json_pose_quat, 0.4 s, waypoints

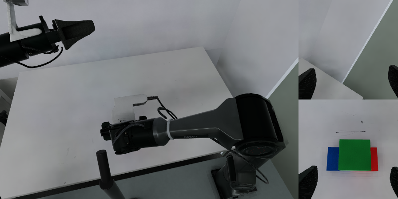R 208 7 133, 58 1 -82, 0 -100 -1, 93. L 296 56 452, 32 -95 -4, -83 -29 47, 94. Camera -107 -14 700, 58 -11 -81, -19 -98 -1
{"right": {"position": [0.208, 0.007, 0.133], "rotation": [0.006, -0.953, 0.003, -0.304], "gripper": 0.093}, "left": {"position": [0.296, 0.056, 0.452], "rotation": [0.532, 0.669, -0.265, 0.447], "gripper": 0.094}}

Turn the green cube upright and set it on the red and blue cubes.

{"right": {"position": [0.202, 0.009, 0.135], "rotation": [0.001, -0.955, 0.004, -0.298], "gripper": 0.094}}
